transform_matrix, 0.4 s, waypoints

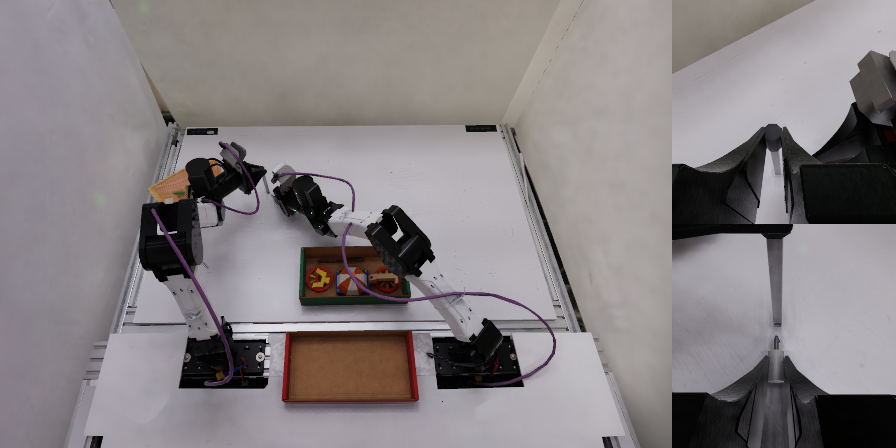R 468 211 2, 61 74 -29, 77 -64 0, 13. L 496 246 105, 74 -66 -10, -67 -74 -1, 14. Camera -181 18 937, 51 1 -86, 0 -100 -1
right matrix: 0.188 0.771 0.608 0.468 0.225 -0.636 0.738 0.211 0.956 -0.002 -0.294 0.002; gripper: 0.013
left matrix: 0.067 -0.668 0.741 0.496 -0.076 -0.744 -0.664 0.246 0.995 -0.012 -0.100 0.105; gripper: 0.014

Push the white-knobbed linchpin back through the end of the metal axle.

right matrix: 0.174 0.771 0.613 0.473 0.221 -0.637 0.739 0.215 0.960 0.007 -0.281 0.004; gripper: 0.000
left matrix: 0.067 -0.667 0.742 0.496 -0.076 -0.745 -0.663 0.246 0.995 -0.012 -0.100 0.105; gripper: 0.000
